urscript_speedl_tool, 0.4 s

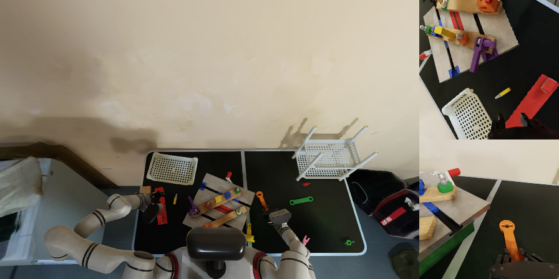R 311 1311 324, -24 64 73, 95 0 31, 21. L -247 1177 334, 30 90 33, -63 44 -64, 34. Camera 1329, 0 87 50, 100 0 0

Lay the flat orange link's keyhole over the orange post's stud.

speedl(in_tool([0.046, 0.000, -0.033, 0.01, 0.00, -0.01]), a=5) # right
rq_move(255) # right
speedl(in_tool([0.000, 0.000, 0.000, 0.00, 0.00, 0.00]), a=5) # left
rq_move(116) # left
